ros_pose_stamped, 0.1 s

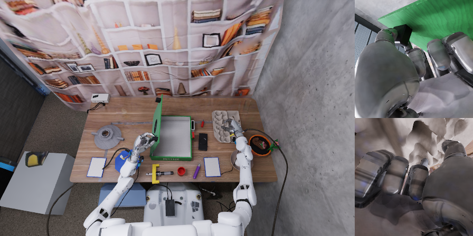R 704 -404 54, 37 51 -77, -78 62 4, 36, tips -52 -140 232, -48 -185 232, -19 -137 132, 1 -142 128, 18 -151 119. L 468 107 332, -6 -94 34, 100 -6 0, 16, tips -75 152 219, -76 178 220, -42 139 132, -21 145 131, -2 149 119. Camera 58 -13 1304, 49 -2 -87, -1 -100 1
right_pose: {position: {x: 0.7042, y: -0.4041, z: 0.0543}, orientation: {x: -0.405, y: 0.851, z: 0.161, w: 0.294}}
right_gripper: {position: 0.0362}
right_thumb: {thumb_x: -0.0521, thumb_y: -0.1400, thumb_z: 0.2322}
right_index: {index_x: -0.0485, index_y: -0.1847, index_z: 0.2319}
right_middle: {middle_x: -0.0189, middle_y: -0.1375, middle_z: 0.1316}
right_ring: {ring_x: 0.0007, ring_y: -0.1420, ring_z: 0.1281}
right_little: {little_x: 0.0178, little_y: -0.1509, little_z: 0.1191}
left_pose: {position: {x: 0.4684, y: 0.1070, z: 0.3323}, orientation: {x: 0.420, y: 0.395, z: -0.594, w: 0.562}}
left_gripper: {position: 0.0155}
left_thumb: {thumb_x: -0.0753, thumb_y: 0.1520, thumb_z: 0.2194}
left_index: {index_x: -0.0764, index_y: 0.1775, index_z: 0.2204}
left_middle: {middle_x: -0.0418, middle_y: 0.1393, middle_z: 0.1318}
left_ring: {ring_x: -0.0207, ring_y: 0.1447, ring_z: 0.1313}
left_little: {little_x: -0.0016, little_y: 0.1490, little_z: 0.1191}

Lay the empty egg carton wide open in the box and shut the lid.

right_pose: {position: {x: 0.7049, y: -0.4020, z: 0.0467}, orientation: {x: -0.406, y: 0.850, z: 0.161, w: 0.294}}
right_gripper: {position: 0.0351}
right_thumb: {thumb_x: -0.0524, thumb_y: -0.1394, thumb_z: 0.2324}
right_index: {index_x: -0.0484, index_y: -0.1845, index_z: 0.2319}
right_middle: {middle_x: -0.0190, middle_y: -0.1375, middle_z: 0.1315}
left_pose: {position: {x: 0.4684, y: 0.1067, z: 0.3322}, orientation: {x: 0.420, y: 0.395, z: -0.594, w: 0.561}}
left_gripper: {position: 0.0000}
left_thumb: {thumb_x: -0.0752, thumb_y: 0.1521, thumb_z: 0.2193}
left_index: {index_x: -0.0762, index_y: 0.1769, index_z: 0.2202}
